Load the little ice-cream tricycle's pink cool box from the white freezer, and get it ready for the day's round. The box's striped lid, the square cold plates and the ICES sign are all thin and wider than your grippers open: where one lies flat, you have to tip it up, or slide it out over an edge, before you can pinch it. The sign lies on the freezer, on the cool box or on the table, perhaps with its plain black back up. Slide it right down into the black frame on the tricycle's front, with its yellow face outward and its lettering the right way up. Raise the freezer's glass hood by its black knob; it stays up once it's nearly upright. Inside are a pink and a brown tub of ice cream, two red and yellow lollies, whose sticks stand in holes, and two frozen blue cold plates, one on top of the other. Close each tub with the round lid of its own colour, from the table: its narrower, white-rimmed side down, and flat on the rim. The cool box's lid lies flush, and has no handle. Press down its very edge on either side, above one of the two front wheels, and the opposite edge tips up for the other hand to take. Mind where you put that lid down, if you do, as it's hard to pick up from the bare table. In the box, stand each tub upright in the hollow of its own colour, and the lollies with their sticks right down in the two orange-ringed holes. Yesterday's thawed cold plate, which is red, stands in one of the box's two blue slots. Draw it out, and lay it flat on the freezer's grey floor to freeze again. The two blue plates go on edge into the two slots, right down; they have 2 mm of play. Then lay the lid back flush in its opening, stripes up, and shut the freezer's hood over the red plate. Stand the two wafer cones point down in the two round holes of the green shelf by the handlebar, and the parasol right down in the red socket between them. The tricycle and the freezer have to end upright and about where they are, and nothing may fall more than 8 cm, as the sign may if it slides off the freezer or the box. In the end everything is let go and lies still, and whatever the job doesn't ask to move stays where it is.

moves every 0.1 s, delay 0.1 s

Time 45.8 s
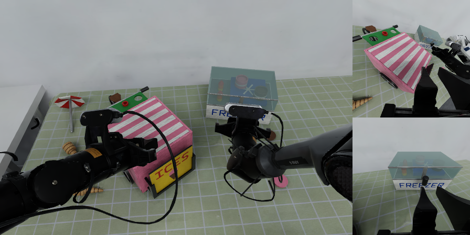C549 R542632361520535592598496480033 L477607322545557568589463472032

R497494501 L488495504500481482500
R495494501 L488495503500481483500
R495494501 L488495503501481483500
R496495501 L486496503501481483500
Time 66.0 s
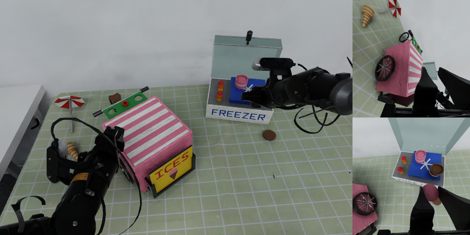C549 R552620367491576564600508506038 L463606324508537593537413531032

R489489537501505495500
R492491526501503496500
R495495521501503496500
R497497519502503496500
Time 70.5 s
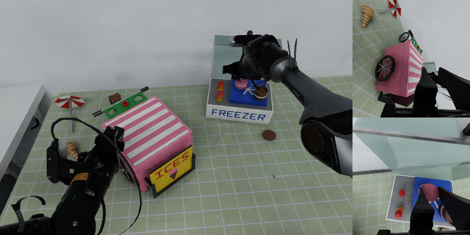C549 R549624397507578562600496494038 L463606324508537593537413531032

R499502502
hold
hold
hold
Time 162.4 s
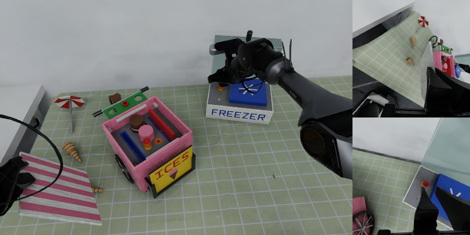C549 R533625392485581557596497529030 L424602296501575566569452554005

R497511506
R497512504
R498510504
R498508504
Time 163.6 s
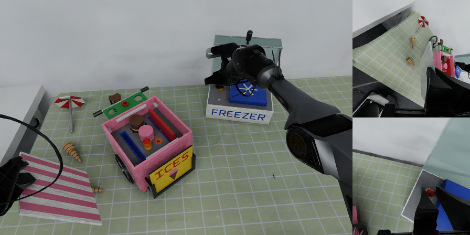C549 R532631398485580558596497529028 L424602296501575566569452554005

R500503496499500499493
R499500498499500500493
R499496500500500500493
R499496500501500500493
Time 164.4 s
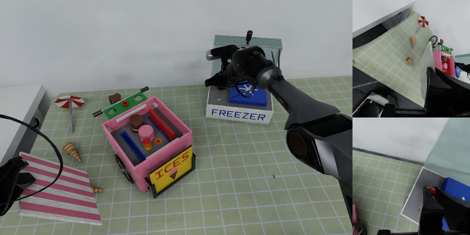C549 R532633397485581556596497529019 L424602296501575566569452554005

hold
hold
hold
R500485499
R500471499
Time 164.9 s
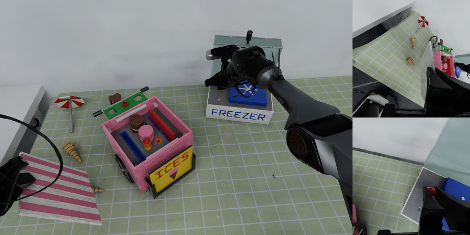C549 R532632397485581556596497529019 L424602296501575566569452554005

R493460490501497499500
R485456480502495499500
R477465473502494499500
R472475469501494499500
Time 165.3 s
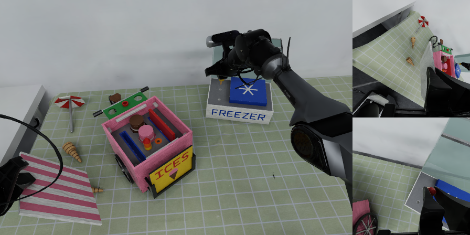C549 R530618394484580558595497531019 L424602296501575566569452554005

R472483470500494499500
R474487471500495500500
R474487471500496500500
R475487472501496501500
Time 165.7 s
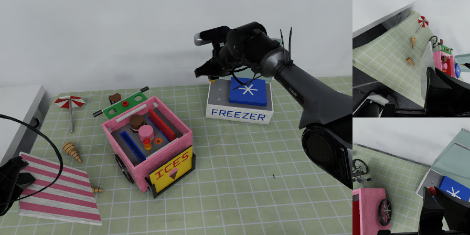C549 R521611383481581556593496537019 L424602296501575566569452554005

R474488471501496501500
R473489470501496501500
R474490470500496501500
R473490469500496501500
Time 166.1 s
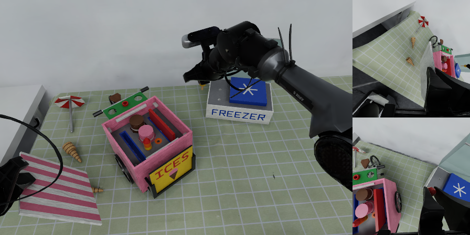C549 R511605371477581555591498542019 L424602296501575566569452554005

R474491469500496501500
R475492469500496500500
R474494468500495500500
R474496467500495500500
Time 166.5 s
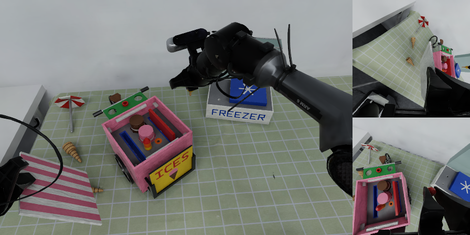C549 R502601361473580553588499547019 L424602296501575566569452554005

R475497467500496500500
R475500466500496500500
R474502466500495500500
R474503467500495501500
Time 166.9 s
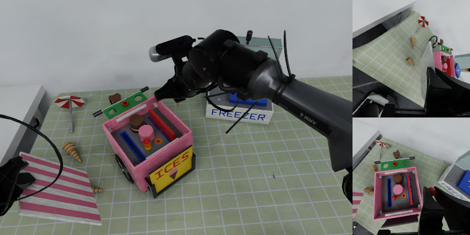C549 R495599350470581551586499551019 L424602296501575566569452554005

R474511470501494500500
R476519473501494500500
R478523476501494499500
R485517485501496500500
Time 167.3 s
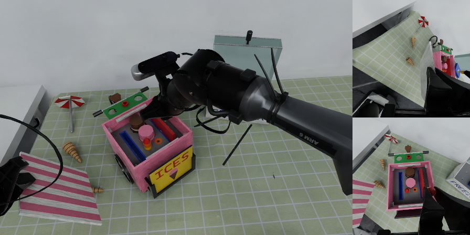C549 R486604339467581548582499557019 L424602296501575566569452554005

R490518493501497499500
R494519498
R495521499
R495522499501498499500
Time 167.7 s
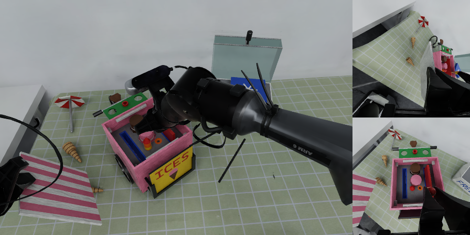C549 R484607337466581548581499559019 L424602296501575566569452554005

R495520499
R495520500
R495520500500498498500
R496520500500498498500
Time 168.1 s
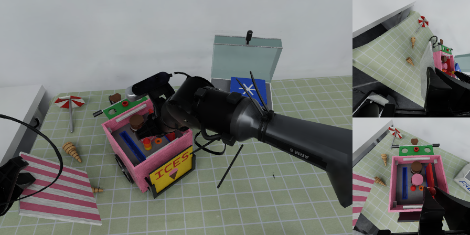C549 R484611336466580549580498559019 L424602296501575566569452554005

R496520499500498498500
R496519499500498498500
R496516499
R497513500
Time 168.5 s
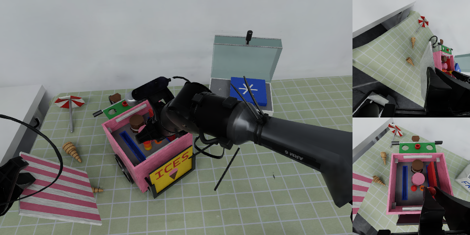C549 R483613336466580549580498560019 L424602296501575566569452554005

R498512500
R498511500
R498511500
R498511500
R498510499
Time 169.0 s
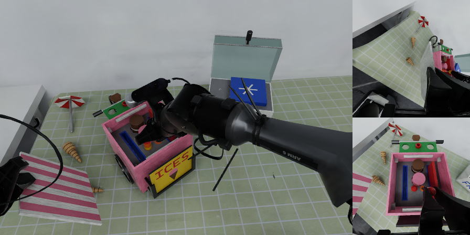C549 R483614336466580548579497561019 L424602296501575566569452554005

R499506499
R499502499
hold
hold
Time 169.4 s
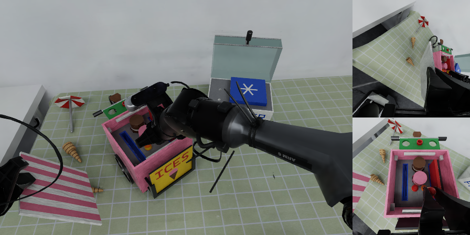C549 R483617336466581548579497561019 L424602296501575566569452554005

R499502502
R499504504
R499504504
R500504504
R500503503
R501504503
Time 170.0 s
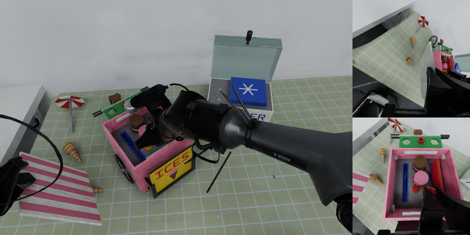C549 R482618336466581548579497561019 L424602296501575566569452554005

R501506503
R501507503
R501509503
R502512502
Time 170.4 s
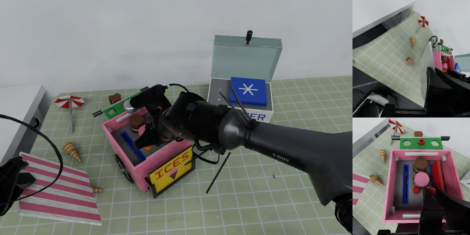C549 R481619337465580549579497562019 L424602296501575566569452554005

R502515502
R502517501
R502517500
R502511501
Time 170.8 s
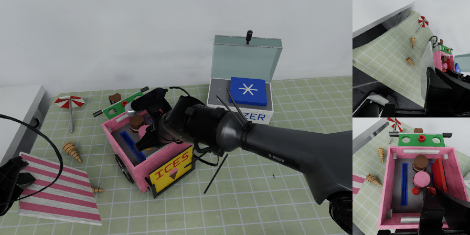C549 R482622337466580549579496562019 L424602296501575566569452554005

R502506501
R502504501
R502503501
R502503500
R502503500
R502502500
R501502500
R501502499
R501502499
R501502500
R501502500
R501502499
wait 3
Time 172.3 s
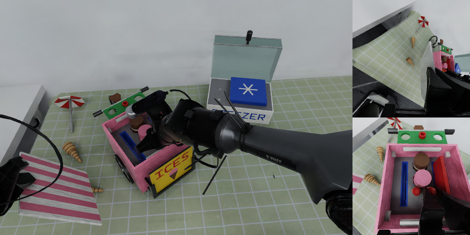C549 R481623337466580549579497561019 L424602296501575566569452554005

hold
R501501500499500499514
hold
R501501500499500499496
R502499501500501499493
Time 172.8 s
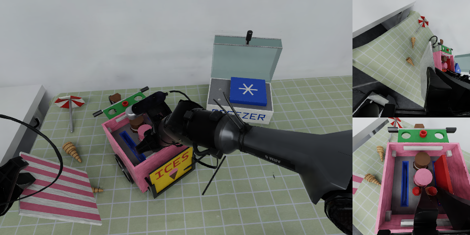C549 R481624337466581548579497561029 L424602296501575566569452554005

R501497501
R500495502
R500495502
R499495502
R502488497
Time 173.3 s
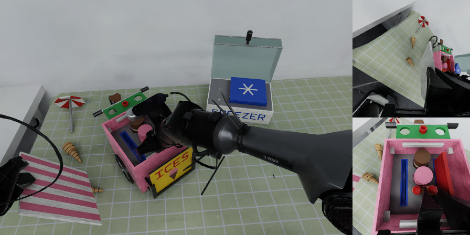C549 R482625337467582547579497561023 L424602296501575566569452554005

R504481492
R506476488
R507473486
R515465502503502500540
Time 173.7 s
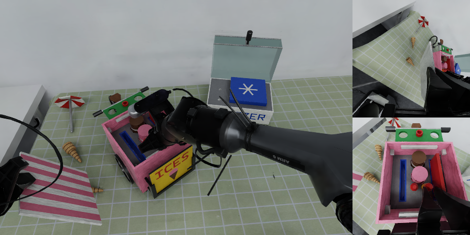C549 R484621336468582548580496560023 L424602296501575566569452554005

R523457518506504499540
R527461529508506498531
R529466534508506498513
R528473534508506498500
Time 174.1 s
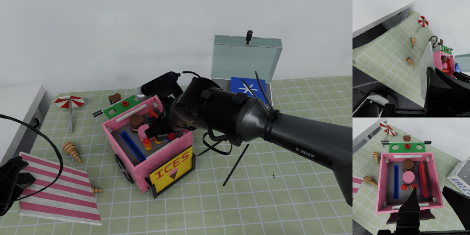C549 R491610340472580553583492556067 L424602296501575566569452554005

R518482522506504499500
R518486523506504499500
R521489527506504499500
R525489534506506499500
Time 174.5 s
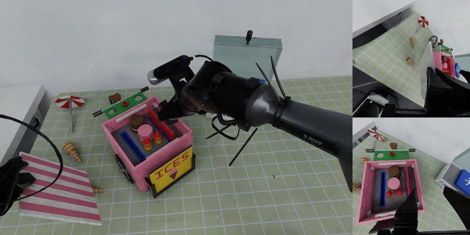C549 R498606349478578559585486550069 L424602296501575566569452554005

R518492526505504499500
R517497526505504498500
R519501528505504498500
R524502534505505498500
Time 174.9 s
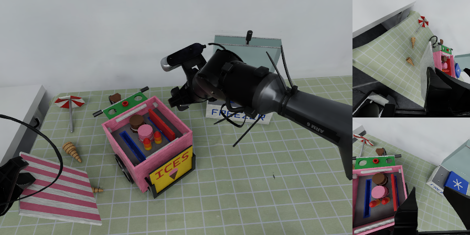C549 R507605359484575564588481543069 L424602296501575566569452554005

R517500526504504499500
R516500527505503500500
R517501530506504500500
R521503535506504500500
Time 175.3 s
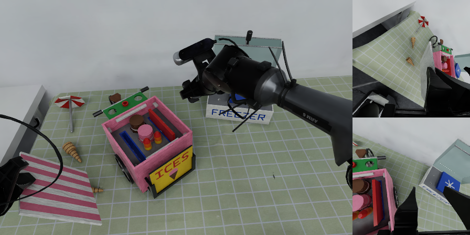C549 R514606366490573567590478538069 L424602296501575566569452554005

R515502526505503500500
R515503526505503500500
R517503529505504500500
R520505534506505500500
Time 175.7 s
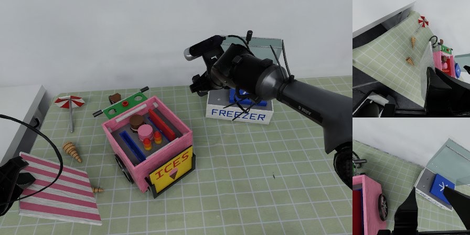C549 R522609376495571570591475532069 L424602296501575566569452554005

R516503525505504500500
R516504525505504500500
R517506528505504500500
R521507534506504500500
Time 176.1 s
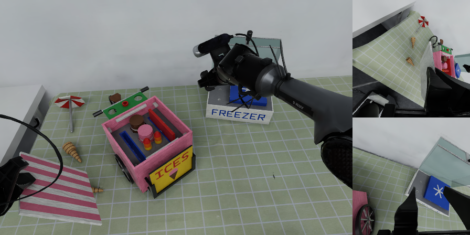C549 R528611383501569573592472526069 L424602296501575566569452554005

R525511535506505500500
R526513535506506500500
R524513534506506500500
R521518529505506500500
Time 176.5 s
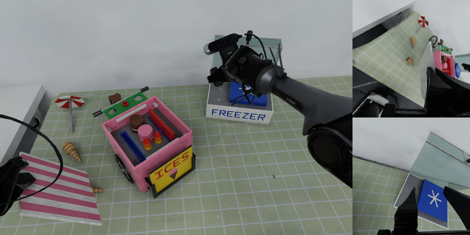C549 R539617395509565575594469516069 L424602296501575566569452554005

R516520523504506500500
R512520518504505500500
R508516514503504500500
R505509511503502501500
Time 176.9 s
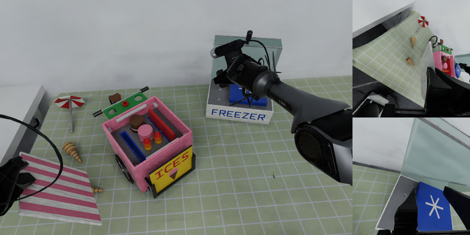C549 R544625400515564576594467509069 L424602296501575566569452554005

R502507508503501501500
R500506505
R499507504
R498508502
